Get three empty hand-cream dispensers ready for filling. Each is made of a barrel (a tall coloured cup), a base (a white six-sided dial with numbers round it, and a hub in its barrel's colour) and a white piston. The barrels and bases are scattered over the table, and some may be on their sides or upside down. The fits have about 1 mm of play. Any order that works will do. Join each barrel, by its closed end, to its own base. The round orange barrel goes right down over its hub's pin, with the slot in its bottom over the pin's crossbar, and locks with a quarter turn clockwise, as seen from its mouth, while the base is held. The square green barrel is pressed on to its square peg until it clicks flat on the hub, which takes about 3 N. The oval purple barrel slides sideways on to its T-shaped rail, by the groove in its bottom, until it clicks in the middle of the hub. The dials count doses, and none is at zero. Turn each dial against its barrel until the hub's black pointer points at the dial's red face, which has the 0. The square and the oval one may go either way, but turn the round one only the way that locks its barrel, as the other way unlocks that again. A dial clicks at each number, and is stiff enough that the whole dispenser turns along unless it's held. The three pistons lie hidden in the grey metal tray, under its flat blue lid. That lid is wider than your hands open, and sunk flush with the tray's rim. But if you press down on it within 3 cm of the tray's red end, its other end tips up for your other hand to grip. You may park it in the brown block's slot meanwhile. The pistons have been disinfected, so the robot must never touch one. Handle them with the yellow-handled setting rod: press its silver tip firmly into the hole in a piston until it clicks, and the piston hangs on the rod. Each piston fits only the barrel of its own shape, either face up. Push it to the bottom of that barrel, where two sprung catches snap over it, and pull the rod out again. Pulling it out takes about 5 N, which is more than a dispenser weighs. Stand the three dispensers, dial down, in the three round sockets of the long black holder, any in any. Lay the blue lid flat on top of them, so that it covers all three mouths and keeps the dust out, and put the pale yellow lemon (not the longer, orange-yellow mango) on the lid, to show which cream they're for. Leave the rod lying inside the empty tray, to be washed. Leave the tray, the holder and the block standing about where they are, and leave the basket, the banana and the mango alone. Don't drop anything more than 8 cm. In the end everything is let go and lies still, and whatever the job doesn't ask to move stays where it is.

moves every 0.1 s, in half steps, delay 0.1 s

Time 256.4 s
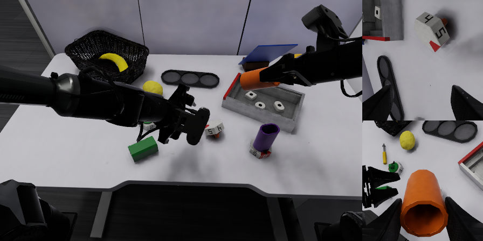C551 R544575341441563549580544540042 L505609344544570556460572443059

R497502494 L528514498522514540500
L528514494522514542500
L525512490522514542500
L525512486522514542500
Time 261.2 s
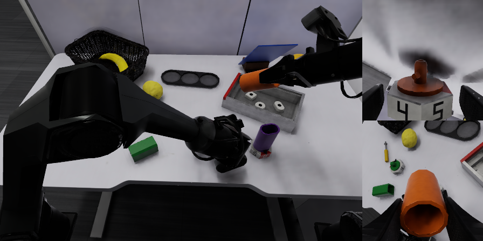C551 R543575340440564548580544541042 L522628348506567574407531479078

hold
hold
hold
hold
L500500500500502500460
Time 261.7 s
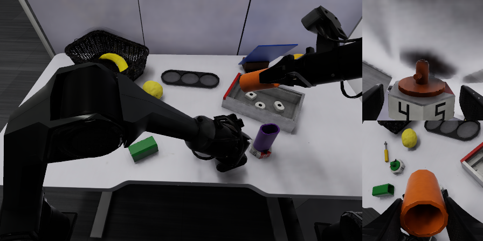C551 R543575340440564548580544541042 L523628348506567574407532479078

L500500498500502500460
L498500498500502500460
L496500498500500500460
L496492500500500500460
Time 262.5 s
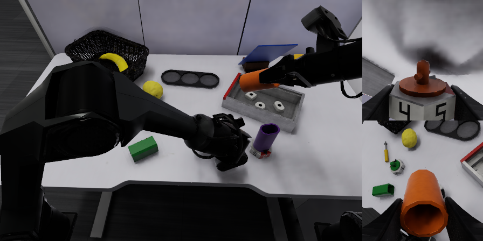C551 R543575340440564548580544541042 L523626348508567573407532481056

L476446434496514502490
L477460438496514502490
L470470434496516502490
L464478429494518503490
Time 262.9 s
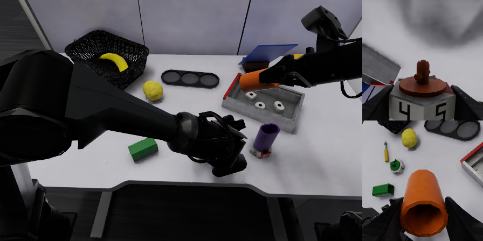C551 R543575340440564548580544541042 L520618340514569572406532487056

L461482419494520503490
L475488438494516501490
L471494440492516499490
L460498437490518497490
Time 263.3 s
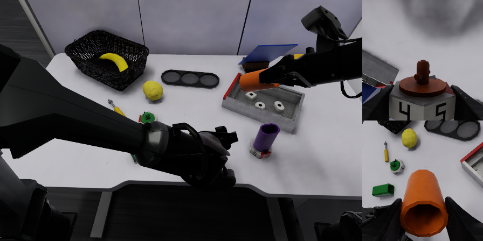C551 R543575340440564548580544541042 L515616329519570568405531495056

L461500439492516497490
L467510449485510491490
L472516458479506486490
L485522471472498478490
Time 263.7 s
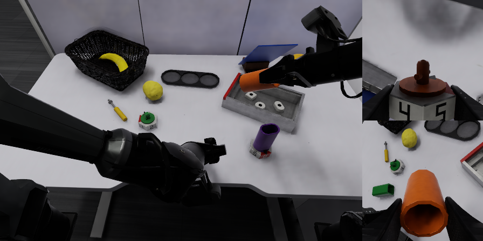C551 R543575340440564548580544541042 L508616321526574562406533501056

L497526484466490473490
L505524494463484469490
L512520495463484469490
L514514495465484467490
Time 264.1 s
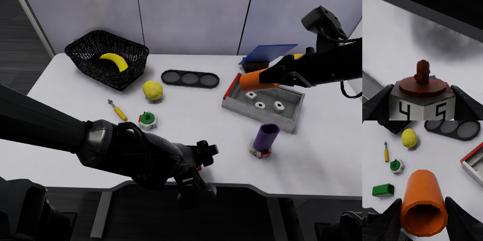C551 R543575340440564548580544541042 L507621319534579550411545490056

L514510497465482467490
L516504497465482465490
L518498496467482465490
L518492498467482463490
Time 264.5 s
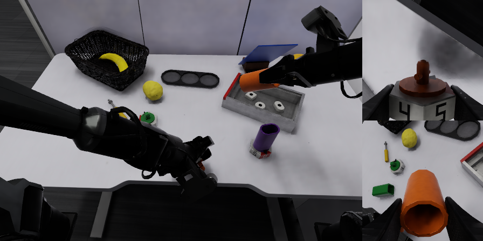C551 R543575340440564548580544541042 L509624319543581539421555472056

L518486498469482463490
L520480500469482463490
L520476502469480461490
L519470506471480460490
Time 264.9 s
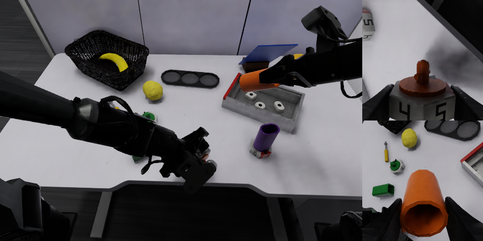C551 R543575340440564548580544541042 L511623320555578530438563453056

L519464508470480458490
L517458511472480458490
L517454513472480456490
L515448515474480456490
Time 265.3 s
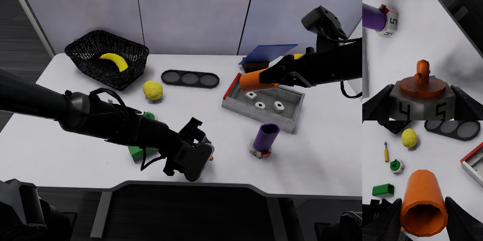C551 R543575340440564548580544541042 L513619323567570526457565437056

L513444517476480454490
L510438521476480454490
L508434523478482454490
L504430526478482452490
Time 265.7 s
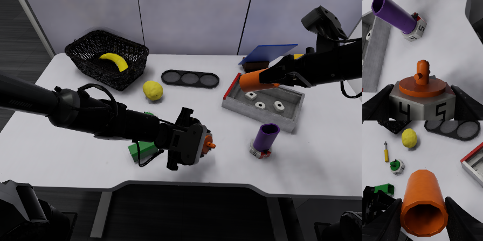C551 R543575340440564548580544541042 L514612326578557526479563425056

L500426526480482452490
L507432536482484455490
L516440545484486459490
L535464555487490469490
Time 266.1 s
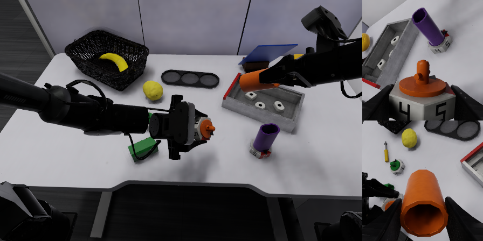C551 R543575340440564548580544541042 L513604331585544528497558419056

L552484566490494477490
L547490558495496484490
R504506502498500498490 L549500554495498488490
R508514503 L553512554495498490490
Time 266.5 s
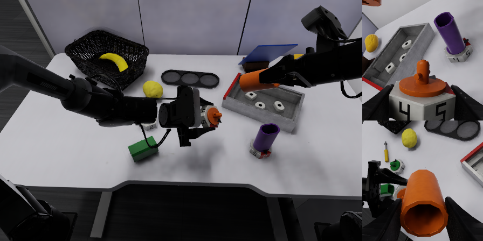C551 R543575340440564548580544541042 L519605340588539529504554416056

R512520505494500499490 L561520557495500490490
R508520503494500499490 L546510540497500492490
R517538507488498497490 L547514536497500492490
R527556508482498498490 L551520536497502492490
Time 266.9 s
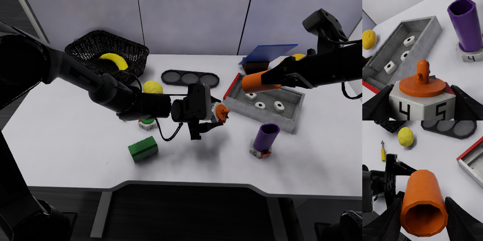C551 R545577341441565548580544540042 L526611348588539528504552414056

R527554506482498498490 L547518530497502492490
R518556504484498499490 L538508521497500492490
R512552505486498501490 L531498513499500490490
R508552505486498501490 L527494510499500490490
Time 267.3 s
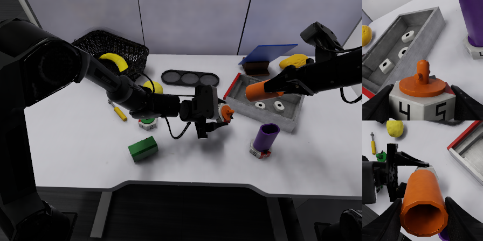C551 R549586342441569542581547535042 L531617352588541526503550414056

R506540505490498501490 L523490508499500490490
R501532508494498501490 L519484506501500492490
R495528508 L516480503501500492490
R493526509 L514478501501500492490
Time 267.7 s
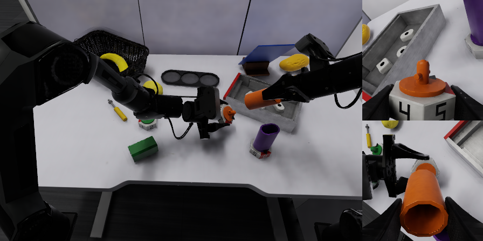C551 R550592343440571537580550534042 L533619353588540526503549413056

R493522509498500500490 L512478501501500492490
R491520509 L512480501501500492490
R489520507 L512480503501500492490
R487520507 L512482501501500492490
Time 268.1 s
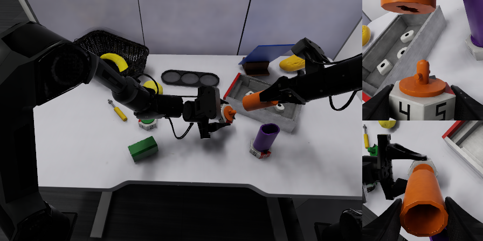C551 R549595344440571537580550533042 L533618353588539526503550413056

R490516505 L508486501
R492512505 L504494500
R496508502
R496508500
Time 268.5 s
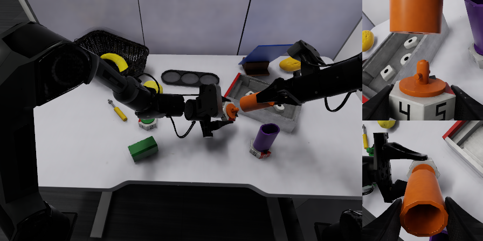C551 R548596345440571537580550533042 L534616353589537526505550413056

R496508500
R496508500
R498506500
hold
hold
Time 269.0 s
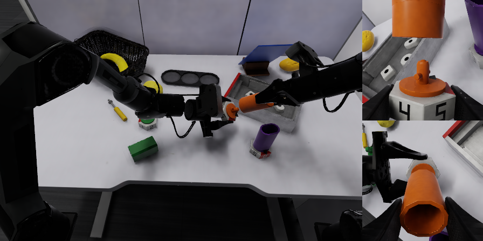C551 R548597345440571537580550533042 L535616353589537526505550413056

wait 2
R498502500
R498506500
R496512500498498500490
R494514501
R494512501
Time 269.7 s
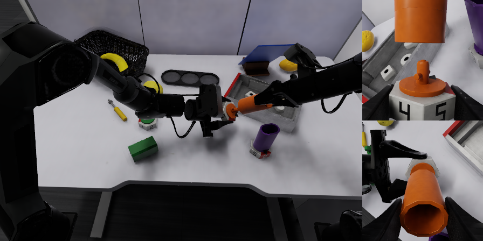C551 R547599345440572536580550533042 L535616353589537526505550413056

R494510503
R494508503
R498504502
hold
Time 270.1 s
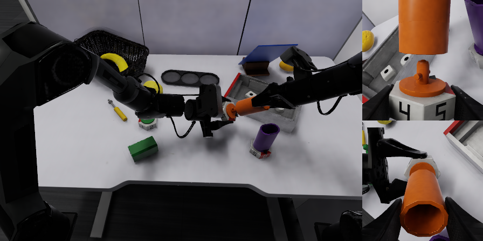C551 R547600345440572536580550533042 L535616353589537526505550413056

hold
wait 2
R500502500500500502490
hold
R496504500502498502490
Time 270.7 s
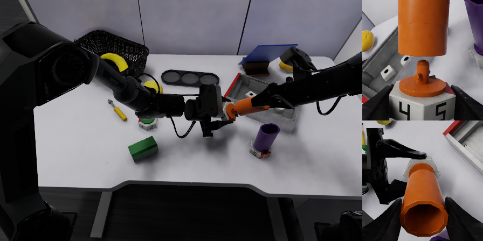C551 R546600345440571536580551534042 L535616353589537526505550413056

R494508501
R492510503
R492510505
R488512505
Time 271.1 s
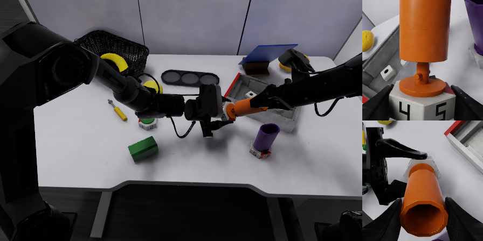C551 R546602346439571536579551534042 L535616353589537526505550413056

R487514507
R490510505
R490510505
R490510505
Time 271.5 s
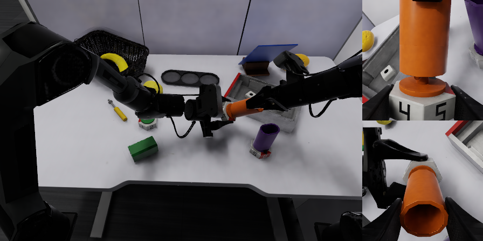C551 R544603347439571536579551534042 L535616353589537526505550413056

R489512507
R490512505
R490510505
R494506503
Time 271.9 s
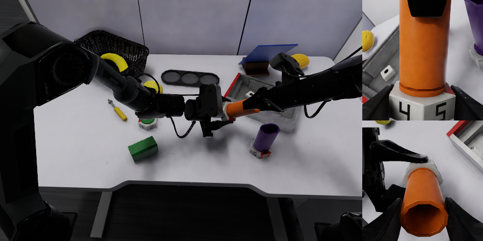C551 R542605348439571536579551534042 L534616353589537526505550413056

R496504502
R496502500
hold
hold
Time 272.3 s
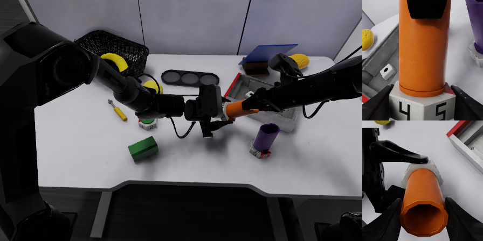C551 R542606348439571536579550534042 L534617354589537526505550413056

hold
hold
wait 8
R498500498471530517490
R498500498445562533490
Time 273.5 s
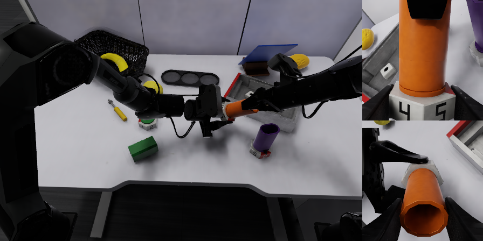C551 R542606348439571536579551533042 L534617354589537527505550413056

R500500498426586547490
R500500498418592551490
R500498498416594551490 L502496498
R500498498416594551490 L502496498
